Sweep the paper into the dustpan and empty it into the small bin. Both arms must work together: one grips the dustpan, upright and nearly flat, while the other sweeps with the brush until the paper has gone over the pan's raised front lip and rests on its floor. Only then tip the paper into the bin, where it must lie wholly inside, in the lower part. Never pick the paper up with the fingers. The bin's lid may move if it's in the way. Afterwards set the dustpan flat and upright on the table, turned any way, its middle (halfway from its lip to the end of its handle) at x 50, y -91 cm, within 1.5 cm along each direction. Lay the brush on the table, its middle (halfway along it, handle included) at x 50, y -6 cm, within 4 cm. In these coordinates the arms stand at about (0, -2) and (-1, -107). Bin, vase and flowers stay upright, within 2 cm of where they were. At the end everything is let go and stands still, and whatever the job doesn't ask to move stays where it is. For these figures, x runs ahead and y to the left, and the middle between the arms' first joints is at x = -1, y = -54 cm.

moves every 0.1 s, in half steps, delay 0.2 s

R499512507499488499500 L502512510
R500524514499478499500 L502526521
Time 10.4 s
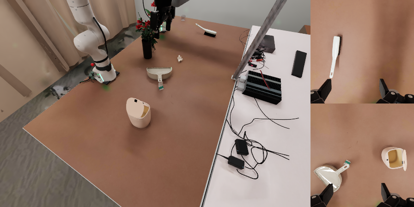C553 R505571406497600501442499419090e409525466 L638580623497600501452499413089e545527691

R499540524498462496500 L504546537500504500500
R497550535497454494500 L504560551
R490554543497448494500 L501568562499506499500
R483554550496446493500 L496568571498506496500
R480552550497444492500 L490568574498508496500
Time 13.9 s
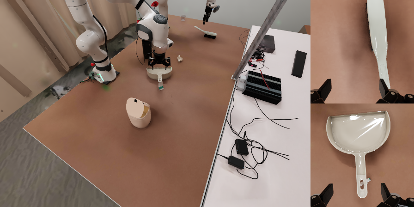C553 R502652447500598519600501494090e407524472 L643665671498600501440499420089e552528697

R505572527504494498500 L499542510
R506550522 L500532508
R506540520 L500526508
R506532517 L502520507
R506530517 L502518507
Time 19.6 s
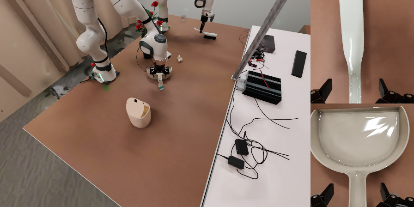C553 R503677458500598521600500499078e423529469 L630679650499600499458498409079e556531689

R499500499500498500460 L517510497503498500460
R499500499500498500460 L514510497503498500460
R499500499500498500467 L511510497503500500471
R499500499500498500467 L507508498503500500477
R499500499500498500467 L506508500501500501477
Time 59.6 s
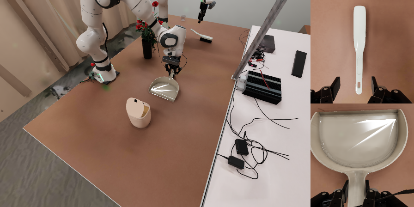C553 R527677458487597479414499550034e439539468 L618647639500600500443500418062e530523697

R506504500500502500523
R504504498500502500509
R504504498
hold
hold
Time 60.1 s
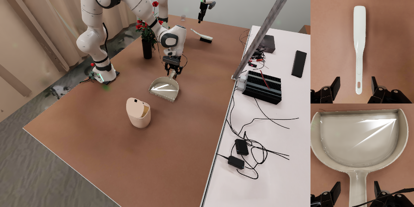C553 R528677458488597478414500551067e440540468 L618647639500600500443500418062e530523697

hold
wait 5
R500484503
R500468506
R503436514
R505406521
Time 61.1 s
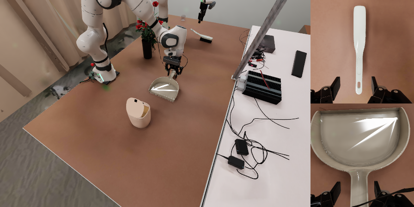C553 R529677458488597478414500551067e440540468 L618647639500600500443500418062e530523697

R506372531
R504350540
R504340542
R501340542506496503500
R498388531506496503500
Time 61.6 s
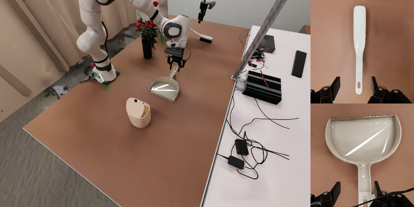C553 R532663460488596476415502552067e436537470 L618647639500600500443500418062e530523697

R493438521507496501500
R490480513509496503500
R486502509507496504500
R487506507507496504500
R487506507507496504500
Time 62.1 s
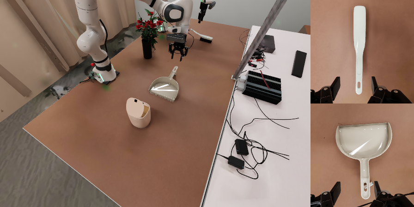C553 R534643464488596475415503552067e429532474 L618647639500600500443500418062e530523697

R492504506507496504500
R493502502
hold
hold
hold
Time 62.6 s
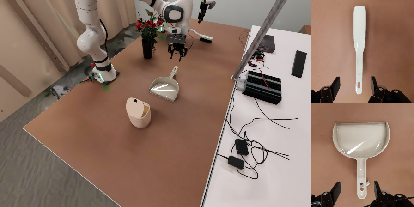C553 R533644465487597478414500551067e429532473 L618647639500600500443500418062e530523697

R499498504
R500498503
hold
hold
hold
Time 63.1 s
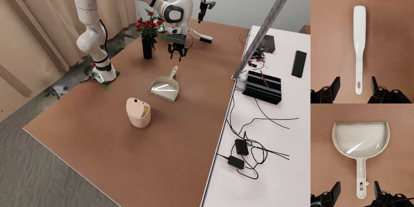C553 R533644465487597479414499550067e429532473 L618647639500600500443500418062e530523697

hold
hold
hold
hold
hold
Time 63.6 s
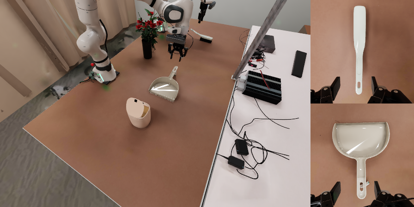C553 R533644465487597479414499550067e429532473 L618647639500600500443500418062e530523697

hold
hold
hold
hold
hold
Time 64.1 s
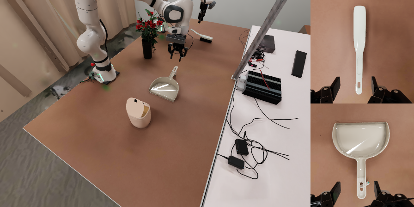C553 R533644465487597479414499550067e429532473 L618647639500600500443500418062e530523697

hold
hold
hold
hold
hold
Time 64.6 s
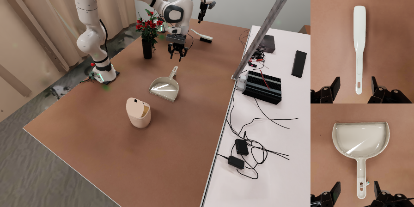C553 R533644465487597479414499550067e429532473 L618647639500600500443500418062e530523697

done
